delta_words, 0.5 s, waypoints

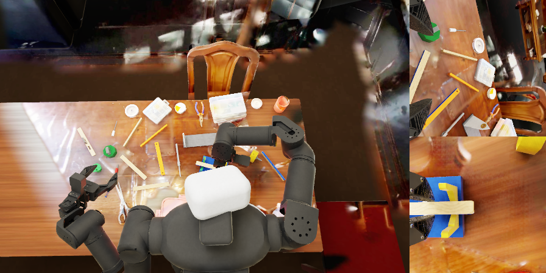R 68 1272 274, -2 100 -8, -26 -9 -96, 20. L -434 1088 234, 25 58 77, 94 3 -33, 92. Camera 1325, 0 94 33, 100 0 0

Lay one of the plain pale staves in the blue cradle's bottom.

R down 3 away 1 close 20
